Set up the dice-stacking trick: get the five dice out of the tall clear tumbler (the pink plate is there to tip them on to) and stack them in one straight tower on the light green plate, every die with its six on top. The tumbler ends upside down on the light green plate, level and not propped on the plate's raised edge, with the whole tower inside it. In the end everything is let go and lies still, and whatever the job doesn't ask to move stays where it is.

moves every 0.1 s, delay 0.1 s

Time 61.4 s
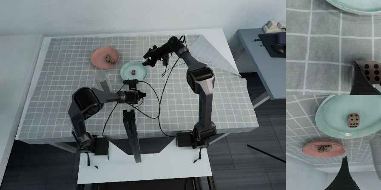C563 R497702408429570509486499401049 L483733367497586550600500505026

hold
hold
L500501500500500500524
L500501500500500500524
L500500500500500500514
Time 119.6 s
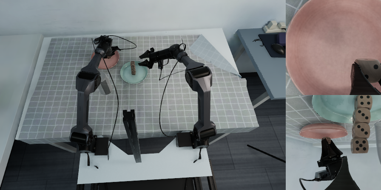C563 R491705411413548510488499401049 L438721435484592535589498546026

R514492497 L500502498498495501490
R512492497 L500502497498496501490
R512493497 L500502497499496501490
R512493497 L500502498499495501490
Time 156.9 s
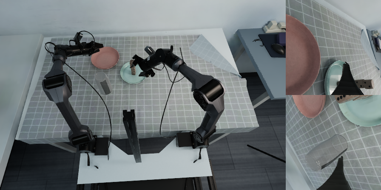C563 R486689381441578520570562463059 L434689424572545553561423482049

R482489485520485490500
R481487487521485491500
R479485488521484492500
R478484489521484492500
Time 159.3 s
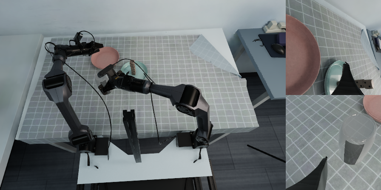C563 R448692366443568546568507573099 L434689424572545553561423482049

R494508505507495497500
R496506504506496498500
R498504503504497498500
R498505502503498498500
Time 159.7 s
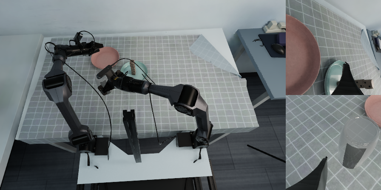C563 R447693367442567547565503576099 L434689424572545553561423482049

R499505502502498498500
R499504502502498498500
R499503502
R499502502
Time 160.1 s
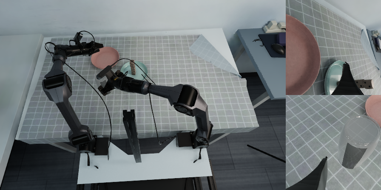C563 R447694367443567547564501577099 L434689424572545553561423482049

hold
hold
hold
hold
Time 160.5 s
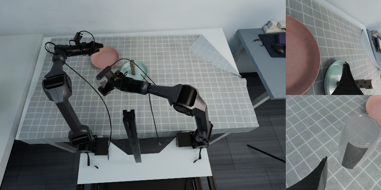C563 R447695367443567547564500577099 L434689424572545553561423482049

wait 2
R493508510
R487517520500501501500
R486520525
R483524526
R480524525
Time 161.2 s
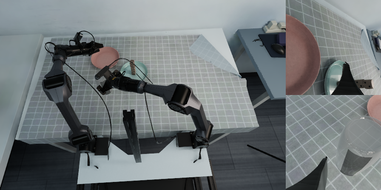C563 R443701373443567548563499577099 L434689424572545553561423482049

R481519520
R484517516
R485515515
R490508511
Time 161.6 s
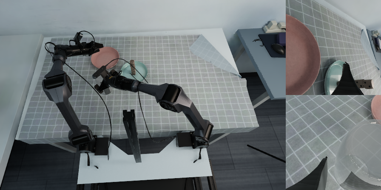C563 R436708379443567548563499577099 L434689424572545553561423482049

R496504506
R500499503
R500497502
R500497502
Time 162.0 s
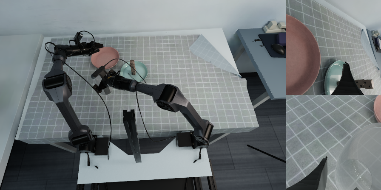C563 R434710380443567548563499578099 L434689424572545553561423482049

R501498502
R502500502
R502501501
R501500500500501500460
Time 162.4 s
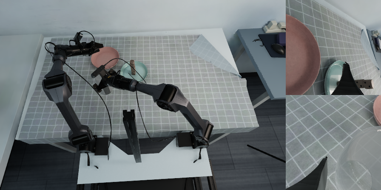C563 R434710381442566547564500577099 L434689424572545553561423482049

R501500500500501500460
R501500500500500500460
R501501500501500500460
R501500500501500500460
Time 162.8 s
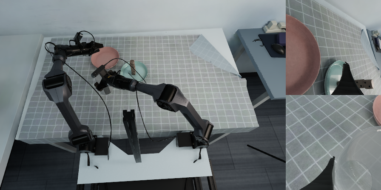C563 R434710381442566548564501577080 L434689424572545553561423482049

R500500500500500500460
R501483499
R501466498501500501490
R502444499503499503490
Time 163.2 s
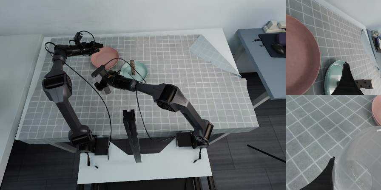C563 R435710381443567548564500577080 L434689424572545553561423482049

R500423499505499508490
R499410499507498511490
R501407500507498512490
R513417507505500510490
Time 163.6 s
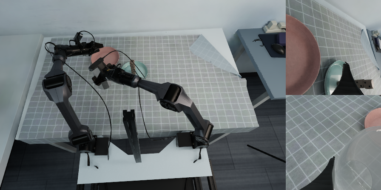C563 R435691381440563550564500577080 L434689424572545553561423482049

R526427514504502508490
R535444520503504505490
R537457522502505503490
R536465521501505502490
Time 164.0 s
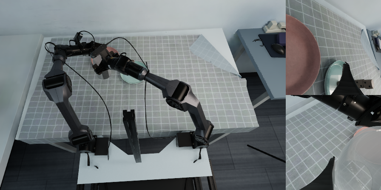C563 R442672386438557554566501575080 L434689424572545553561423482049

R525475514501503501490
R526484514500503500490
R530490516499503499490
R536493520498504498490
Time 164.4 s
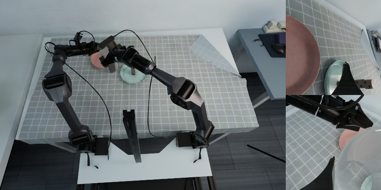C563 R452667393442558557570500572080 L434689424572545553561423482049

R527493515498503499490
R526495514498503499490
R528497515498503498490
R532498517497504498490
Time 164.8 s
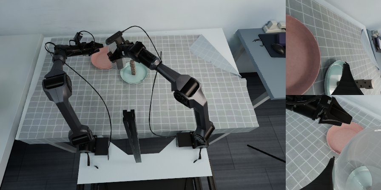C563 R461669399447562557573499568080 L434689424572545553561423482049

R528496515498503499490
R524495512499502500490
R520494509
R517493508500501501490
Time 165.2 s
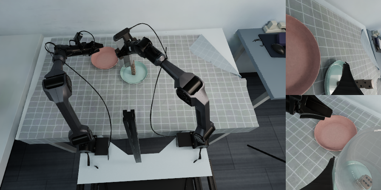C563 R471671405452566557576499565080 L434689424572545553561423482049

R515492508
R512491506
R510491504
R508491504501500502490
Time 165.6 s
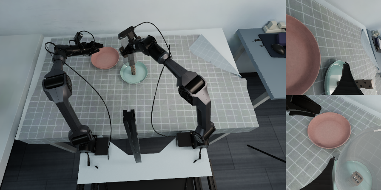C563 R476672408453568557577499564080 L434689424572545553561423482049

R506490504
R506490504
R506490504501500502490
R504490502
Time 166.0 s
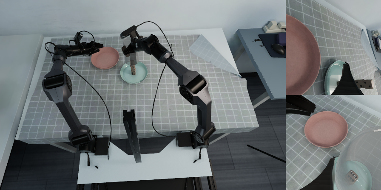C563 R479672410454568557577499564080 L434689424572545553561423482049

R502489501
R500489500
R499489499501499503490
R499488499502499503490
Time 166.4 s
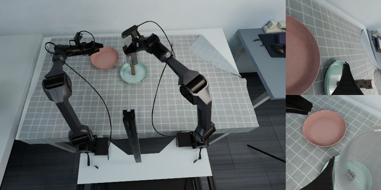C563 R480672410454568557577499563080 L434689424572545553561423482049

R499488499502500503490
R499489499
R499491500
R499494501
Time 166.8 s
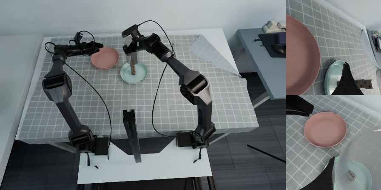C563 R480671410453568557577499564080 L434689424572545553561423482049

R498497501
R498497501
R499498501
hold
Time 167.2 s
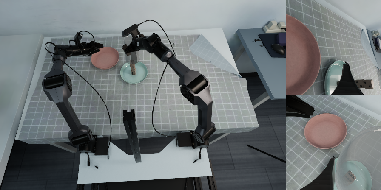C563 R480670410453567558577499564080 L434689424572545553561423482049

hold
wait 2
R499511501
R498523503
R498534503
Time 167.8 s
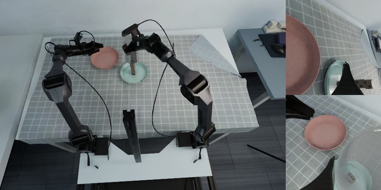C563 R479670411452566558577499564080 L434689424572545553561423482049

R499541502498499500490
R500542501
R500542501
R501542501
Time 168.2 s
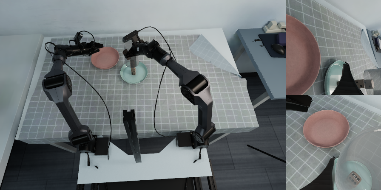C563 R478681411451565558577501564080 L434689424572545553561423482049

R501542501
R501544501
R501546501
R501548500
